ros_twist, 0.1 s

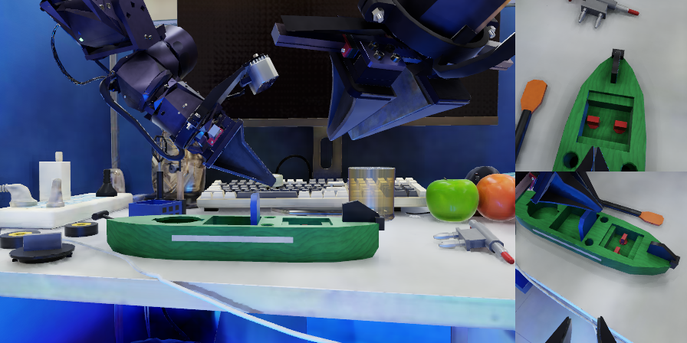R 256 -83 131, 75 30 -58, 38 -93 0, 17. L 406 -24 88, 7 -80 -60, -99 -11 2, 0. Camera -33 -16 111, 100 0 -4, 0 -100 0

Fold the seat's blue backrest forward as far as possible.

right_twist: {linear: {x: 0.000, y: 0.000, z: 0.000}, angular: {x: 0.00, y: 0.00, z: 0.00}}
right_gripper: {position: 0.016}
left_twist: {linear: {x: 0.007, y: 0.031, z: -0.062}, angular: {x: -0.10, y: -0.05, z: -0.03}}
left_gripper: {position: 0.000}
